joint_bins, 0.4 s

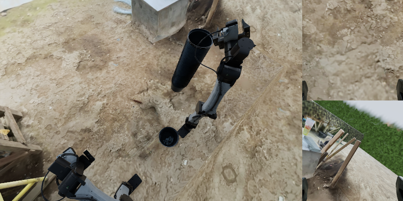R joints -63 90 149 -49 -16 -31, 186 -582 662, 67 -73 16, -68 -50 54, 97. L joints 13 78 98 -83 5 11, 279 357 299, 46 1 -89, 0 -100 -1, 98. Camera 15 82 1114, 30 -28 -91, -68 -73 0

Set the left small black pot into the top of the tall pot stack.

done
